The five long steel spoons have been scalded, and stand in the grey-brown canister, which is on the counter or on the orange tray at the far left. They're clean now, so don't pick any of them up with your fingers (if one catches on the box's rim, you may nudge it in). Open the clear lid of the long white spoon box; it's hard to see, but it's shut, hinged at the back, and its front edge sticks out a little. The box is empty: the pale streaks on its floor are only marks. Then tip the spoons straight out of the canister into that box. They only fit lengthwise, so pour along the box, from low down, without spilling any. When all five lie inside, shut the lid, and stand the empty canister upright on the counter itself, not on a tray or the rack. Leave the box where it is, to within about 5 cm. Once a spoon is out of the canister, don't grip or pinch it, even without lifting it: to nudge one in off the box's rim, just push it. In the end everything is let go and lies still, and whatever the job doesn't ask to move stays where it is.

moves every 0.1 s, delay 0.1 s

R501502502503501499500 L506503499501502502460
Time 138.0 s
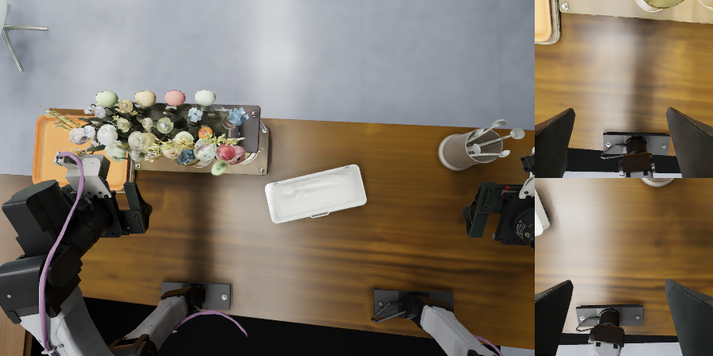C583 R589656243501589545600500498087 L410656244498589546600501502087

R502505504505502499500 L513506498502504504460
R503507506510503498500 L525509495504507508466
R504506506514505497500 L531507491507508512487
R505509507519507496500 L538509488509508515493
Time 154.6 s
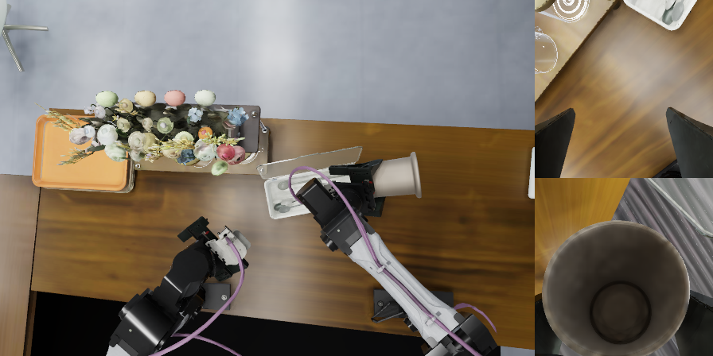C583 R549691262544570557479446582083 L457677228532578554565524428086

R530514504512512528490 L570485523504477493500
R531517504512513528490 L573485524505475492500
R531514504514514530490 L573486529506473490500
R530512505516515532490 L574487533506472490500
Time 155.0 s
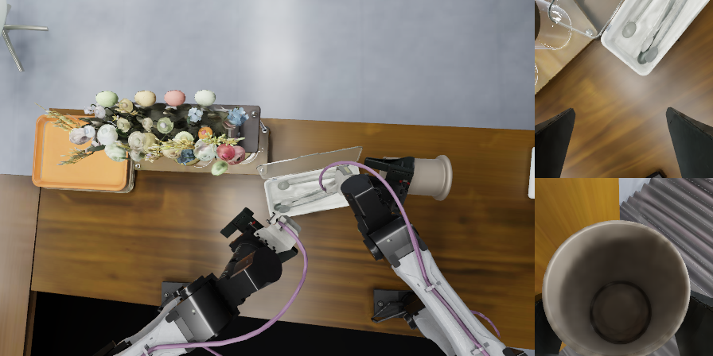C583 R563691264533568565509429570083 L481676233524578558575523438086

R528512506516515532490 L566490541506471489500
R527513507516514533490 L560493547505471489500
R525513508517513533490 L540497560505469489500
R524513509518513534490 L527500570505469488500
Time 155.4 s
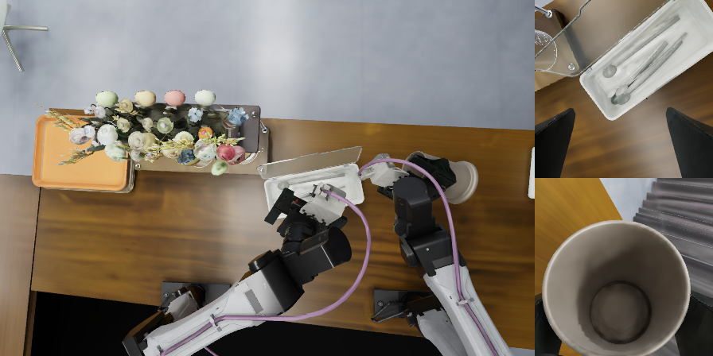C583 R578693265529561574544423546083 L503676245514576564589518459086

R523512510519512535490 L507504576505469489500
R522512511519511535490 L496505576505471490500
R521511512520511536490 L494505560504477492500
R519510514521510536490 L496503546504483494500
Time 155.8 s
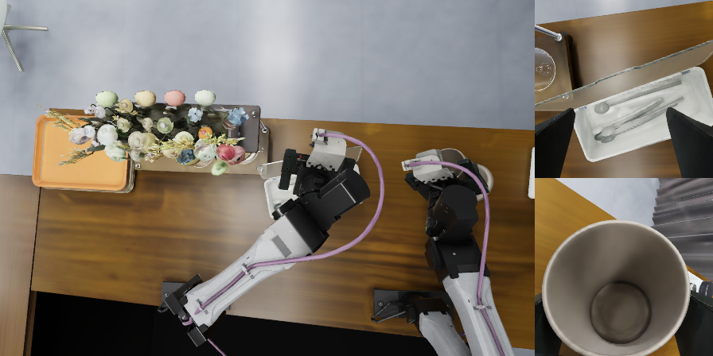C583 R593695267530550581573433515083 L506678268501574567599510487086

R519509514521510536490 L500501530504488495500
R519509515521509536490 L502500521504492497500
R519511516521509537490 L501500513503494498500
R519516516521508537490 L501501510503495499500
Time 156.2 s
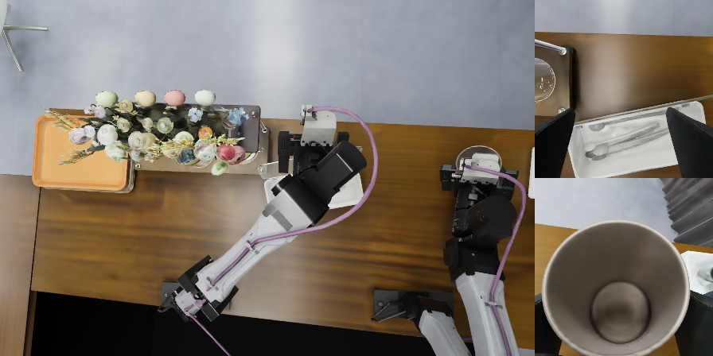C583 R609694269536534587590461478083 L505679277498573568600505498086

R514521515518506534490 L501501508503496500500
R509524514516504531490 L501501507503497500500
R498528513510499523490 L501502507503497501500
R491531511506496517490 L501502506502497501500
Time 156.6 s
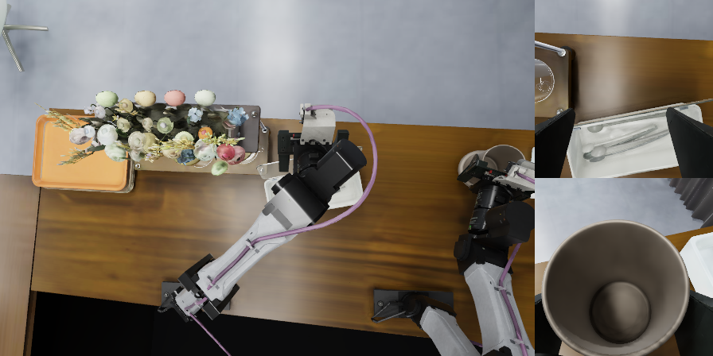C583 R618698270541527587591487461083 L505679278497573568600505499086

R486530510503493511490 L501502506502497500500
R486528509501493508490 L500501503
R487525508500493506490
R488523508501493506490
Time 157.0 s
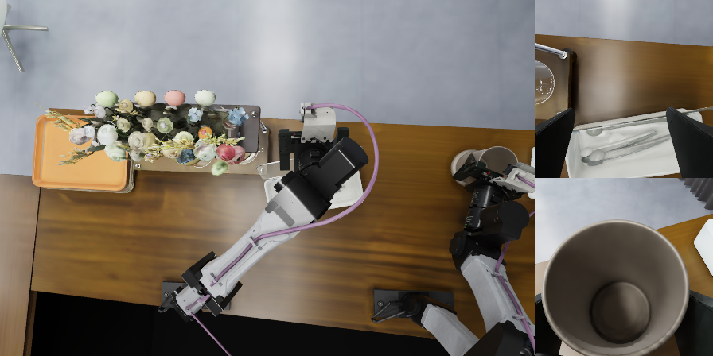C583 R618706271541527587591495459083 L505680279495572569600505502086

R488517508501493505490
R488513508500493505490
R488508508501493505490
R488506509501493505490
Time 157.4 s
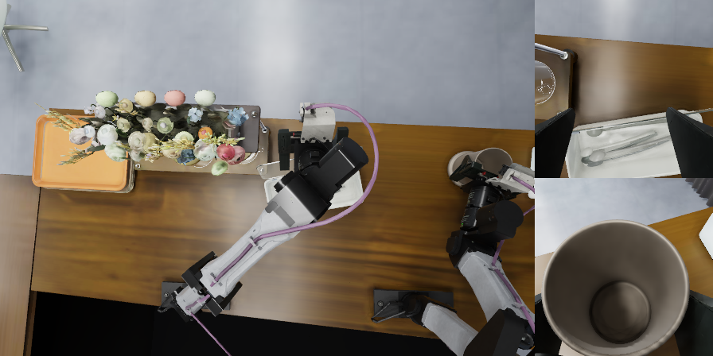C583 R618710271541528587591496459083 L505679279495572570600505502086

R488506509501493505514
R488506509501493504505
R486502499502494503500
R485501488500495503500
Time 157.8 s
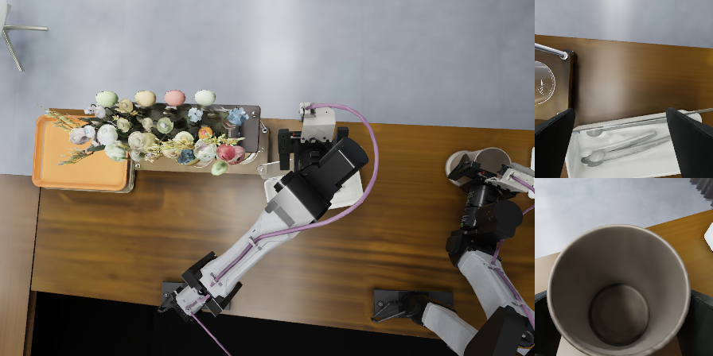C583 R617710272539527588592498460087 L505679279495572570600505502086

R482500474499496503500
R481494467500497502500
R481491465
R482491465499498501500
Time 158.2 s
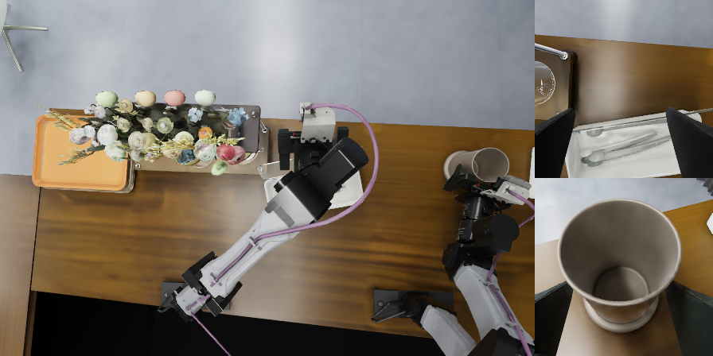C583 R612708264536528589593499463087 L505679279495572570600505502086

R484490469496498502500
R486485473495498502500
R489481479495498502500
R491476485495498502500
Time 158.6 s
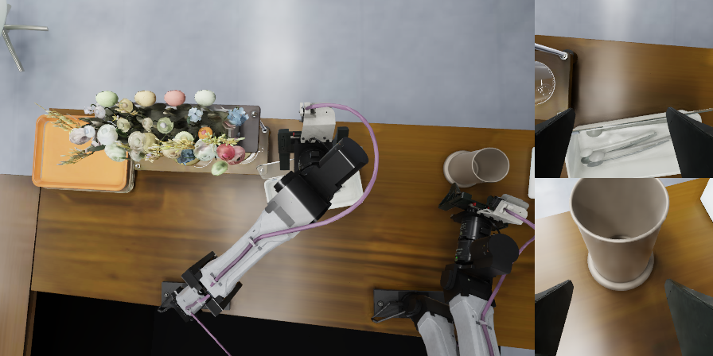C583 R608706252535536587593499463087 L505679279495572570600505502086

R493468491495498502500
R494461493496498502500
R495462494497499502500
R495466495498499501500
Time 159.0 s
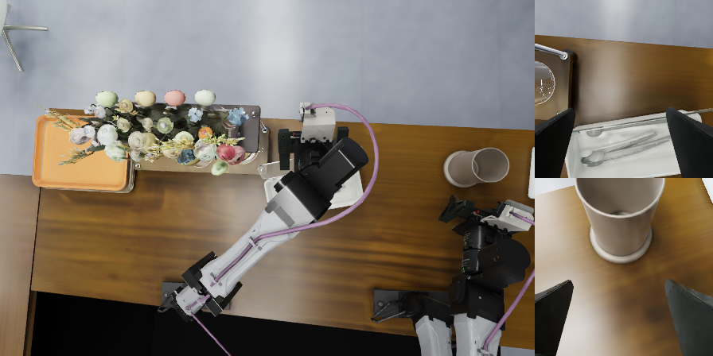C583 R605701245533548581593499463087 L505679279495572570600505502086

R496473497499499501500
R497478499
R498483501
R498487502
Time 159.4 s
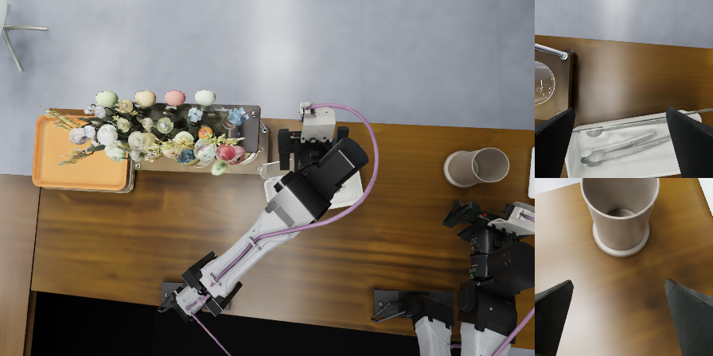C583 R604696243532551580593500463087 L505679279495572570600505502086

R498489502
R498489502
R498490502
R498490502
R499491502
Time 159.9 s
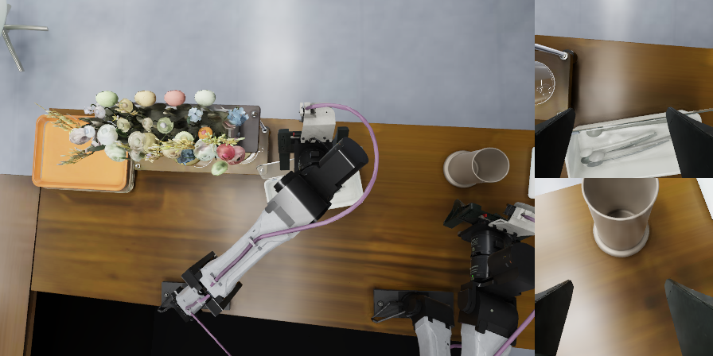C583 R604695243532551580593500463087 L505679279495572570600505502086

R499494502
R499498501
hold
hold
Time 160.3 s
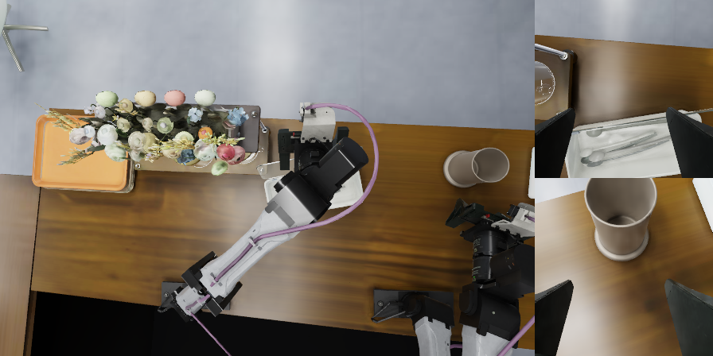C583 R604693244532550581593500463087 L505679279495572570600505502086

hold
L500507504
L499513508
L495527508
L491537506497501504500
L492528487497501504500
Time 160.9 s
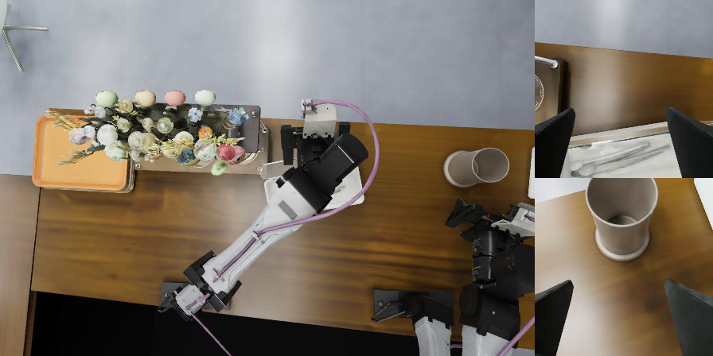C583 R604693244532550581593500463087 L507685283496570571600502503086

L496511469498501502500
L499495452
L508484444
L510484442504500498500
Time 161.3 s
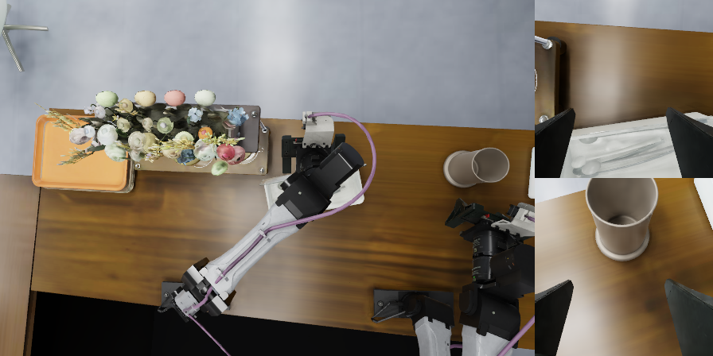C583 R604693244532550581593500463087 L506695276494574567600507501086

L506489445505498498500
L501502450504497498500
L499511453504496498500
L497520458504496499500
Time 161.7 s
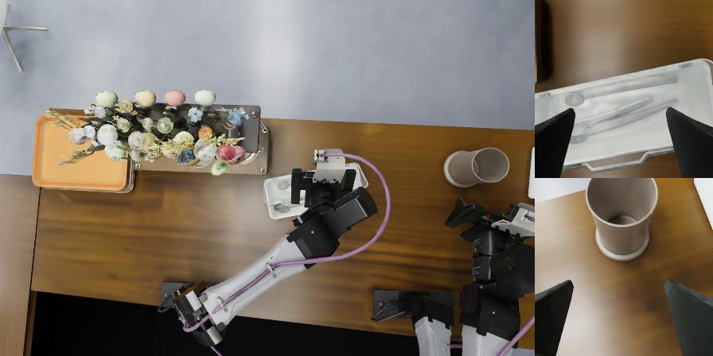C583 R604693244532550581593500463087 L511697258496574568600507498086

L497524463504496498500
L495524473504496498500
L492523482503496499500
L492516490504496499500
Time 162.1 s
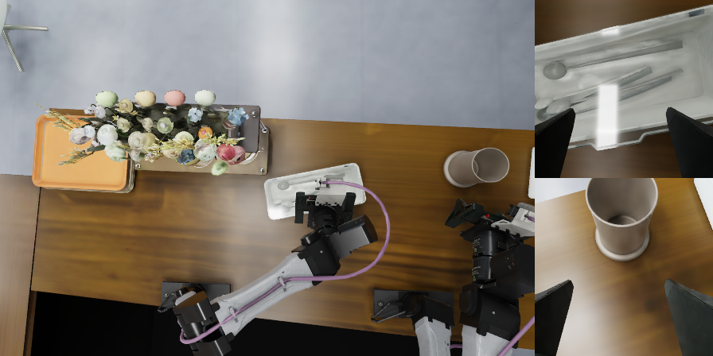C583 R604693244532550581593500463087 L512710247496574568600506499086

L492513493504497499500
L492513494503498500500
L488518492501499503500
L487517491499499504500
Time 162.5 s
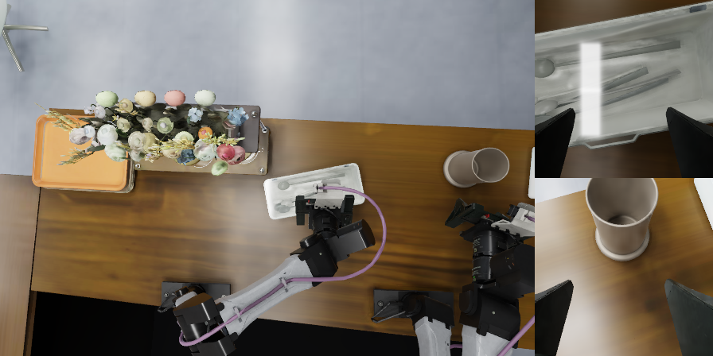C583 R604693244532550581593500463087 L514713246498571571600501502086

L486517490498500506500
L486517490497500506500
L486517490497500506500
L486506490497500506500
L486496489497500506500
L490478481498500505500
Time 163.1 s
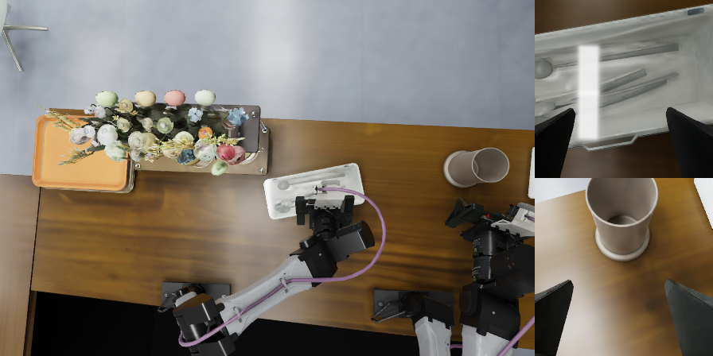C583 R604693244532550581593500463087 L514713246498570571600501502087

L495461474499501504500
L504448469
L511438470504499494500
L509443477505498492500
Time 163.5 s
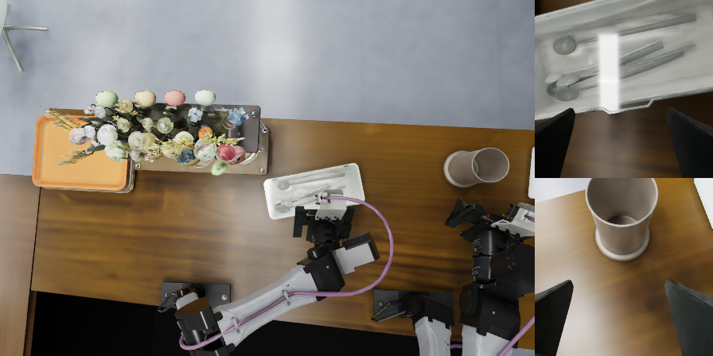C583 R604693244532550581593500463087 L511707237491574567599513500087

L506451484506497491500
L501465493506497493500
L498474498505497495500
L496479499505498496500
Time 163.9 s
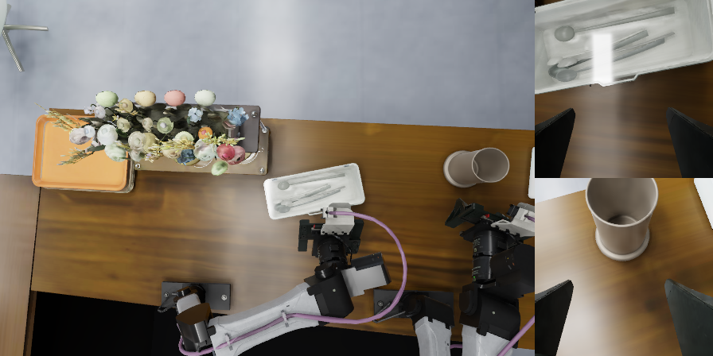C583 R604693244532550581593500463087 L514698232493574567600509500087

L496480500505499497500
L496481500505499497500
L496481500504499497500
L496483499504499498500
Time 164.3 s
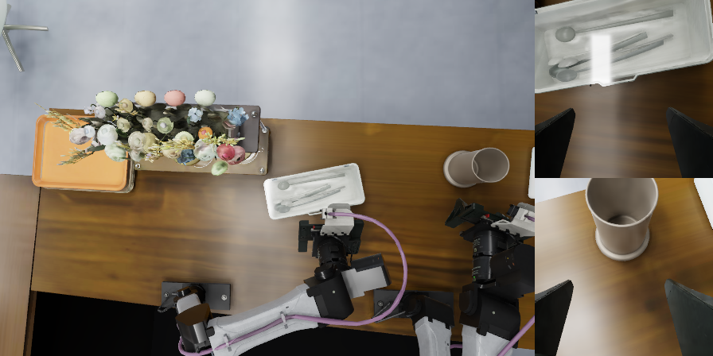C583 R604693244532550581593500463087 L514696232494573568600507501087

L497489500
L499495500
hold
hold
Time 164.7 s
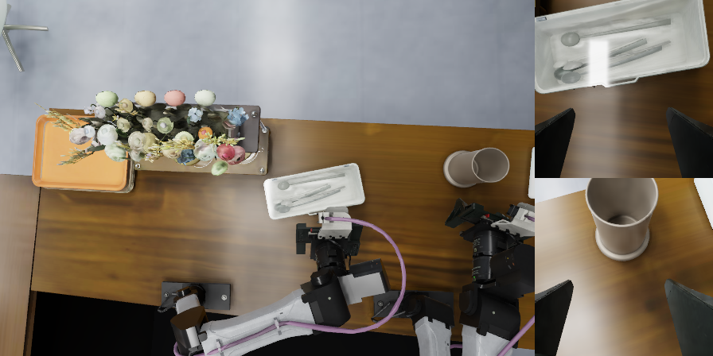C583 R604693244532550581593500463087 L513692232494571570600506502087

hold
hold
hold
hold
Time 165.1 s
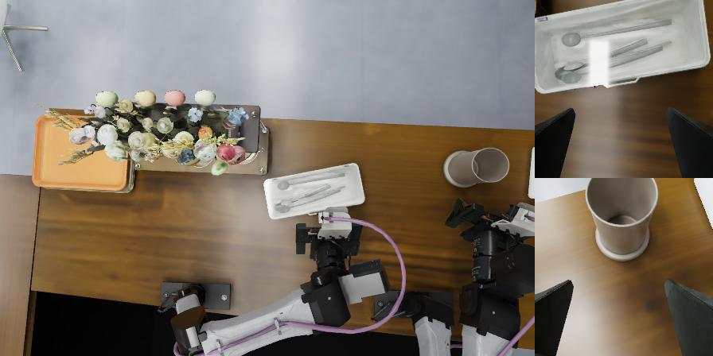C583 R604693244532550581593500463087 L513692232494571570600506503087

hold
hold
hold
hold
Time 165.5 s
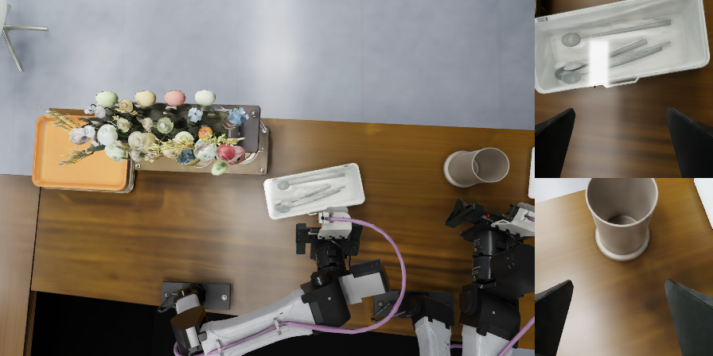C583 R604693244532550581593500463087 L513692232494571570600506503087

hold
hold
hold
hold
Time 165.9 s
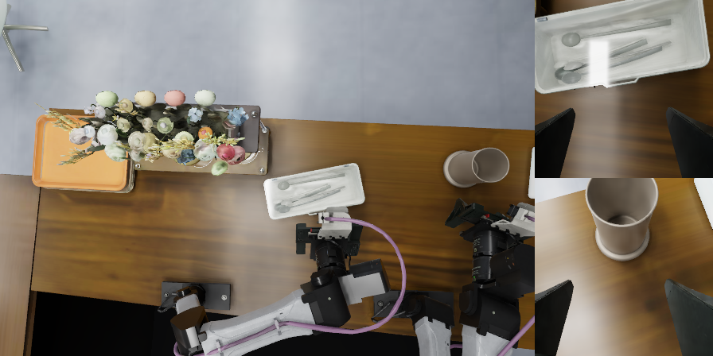C583 R604693244532550581593500463087 L513692232494571570600506503087

done
